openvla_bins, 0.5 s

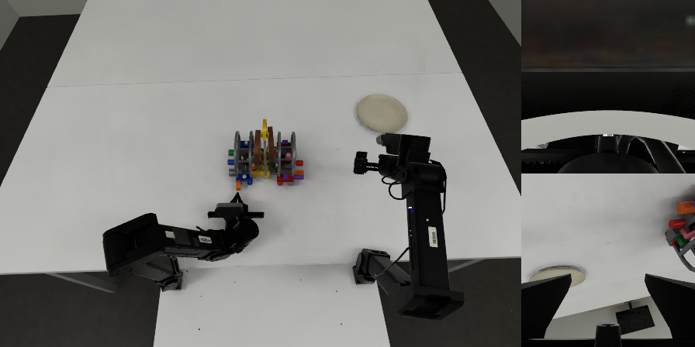R 319 -33 867, -17 -19 97, -98 -8 -18, 85. L -74 73 967, 2 -72 70, -100 0 2, 0. Camera 908, -2 -49 -87

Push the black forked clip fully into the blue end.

128 128 128 128 128 128 249 128 137 123 128 128 128 0
